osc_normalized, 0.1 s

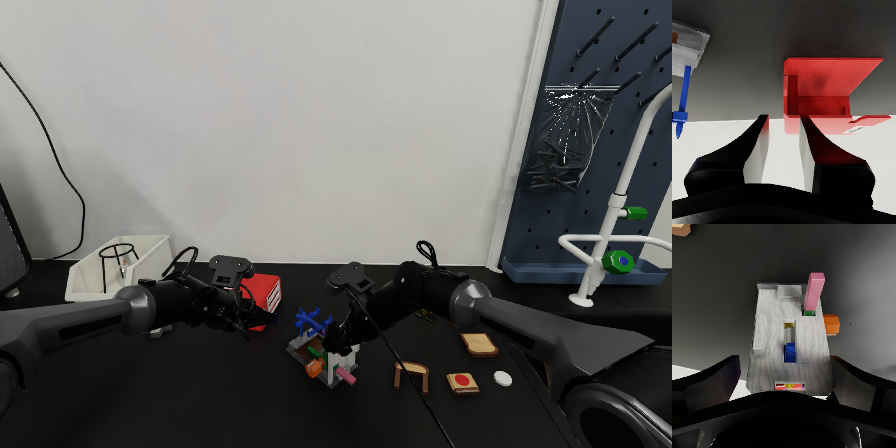R 476 -34 107, 44 46 -77, -73 69 -1, 85. L 530 169 103, 75 -15 -64, 19 98 -1, 23. Camera -1 -16 531, 92 0 -39, 0 -100 0

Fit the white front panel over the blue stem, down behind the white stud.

[-0.001, -0.001, -0.003, 0.000, 0.000, 0.000, -1.00, 0.000, 0.000, 0.000, 0.000, 0.000, 0.000, 0.45]
